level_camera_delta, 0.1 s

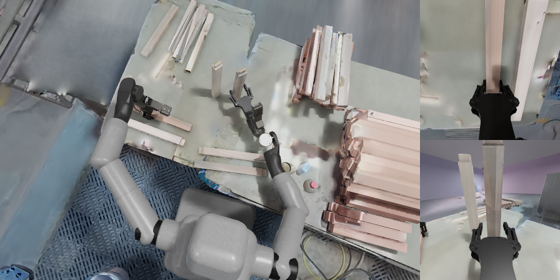R 130 1293 520, -43 -9 90, 90 0 43, 61. L -274 1427 448, 16 98 -6, -37 0 -93, 36. Camera 1447, 0 98 22, 100 0 0

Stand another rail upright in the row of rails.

R502502496498499498501 L502491500500501501464
